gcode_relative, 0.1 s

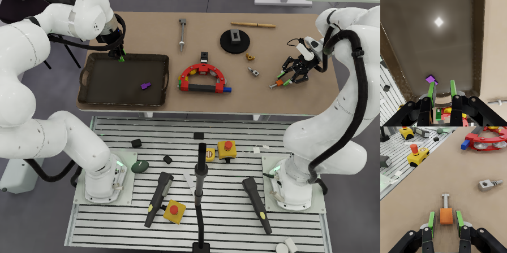R 401 -380 22, -42 72 -55, 87 50 -1, 40. L 415 337 151, 0 -9 -100, 100 -6 0, 29. Camera -313 9 1073, 41 2 -91, 4 -100 -1

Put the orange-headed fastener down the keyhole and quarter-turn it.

T1 G91 G1 X-0.8 Y0.2 Z-1.9 A0.0 B0.0 C0.0 S40.3
T2 G91 G1 X0.0 Y0.0 Z0.0 A0.0 B0.0 C0.0 S29.3
